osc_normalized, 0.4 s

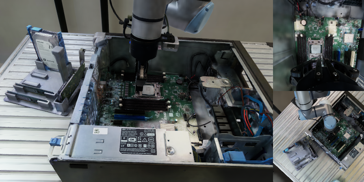R 333 -64 61, 8 -1 -100, 100 -4 8, 8. Camera 762 -104 473, -70 5 -71, 2 100 6

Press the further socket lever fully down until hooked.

[0.048, -0.070, -0.008, 0.001, -0.098, -0.001, 0.84]
